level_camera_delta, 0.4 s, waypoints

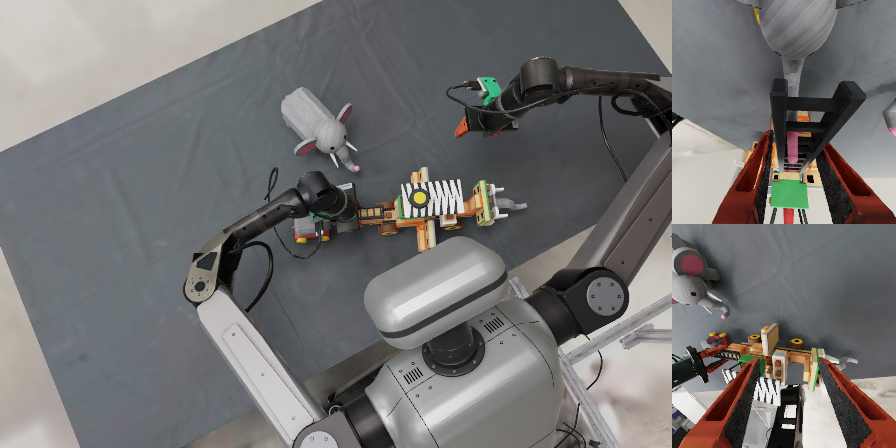R 291 1032 412, -25 97 0, 97 25 8, 62. L 52 1180 270, 39 92 2, -10 2 99, 39. Camera 1281, 0 98 21, 100 0 0

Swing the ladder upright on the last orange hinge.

R500500500500500500501 L497501495500501492499
